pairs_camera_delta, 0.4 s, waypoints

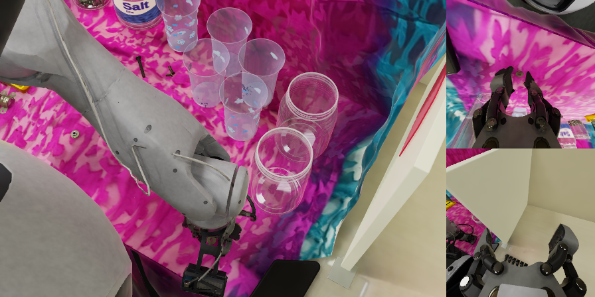R 329 110 640, 12 -74 67, 99 12 -6, 121. L -21 160 989, 0 45 89, -97 -20 10, 22. Camera 971, 0 -45 -89

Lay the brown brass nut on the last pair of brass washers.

L: position x=+7 y=-10 z=-12 rotation rx=-0.2 ry=-0.3 rz=-0.5 grip=-6
